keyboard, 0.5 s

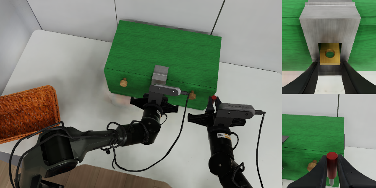R 226 715 311, 8 29 95, 100 0 -8, 15. L 57 830 387, 16 59 79, 98 0 -20, 33. Camera 990, 0 91 42, 100 0 0

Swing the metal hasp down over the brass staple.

R> x15 L> d1 f3 w4
